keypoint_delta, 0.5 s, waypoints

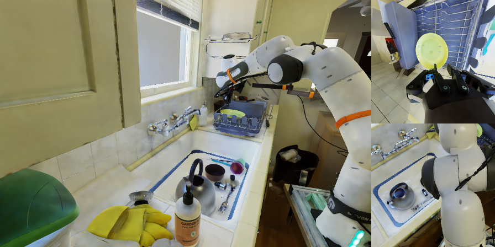R 307 274 1232, 19 88 43, -42 47 -78, 39. Camera 636, 1 33 94, 100 -3 0

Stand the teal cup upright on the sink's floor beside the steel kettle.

R509488495508498497513496504
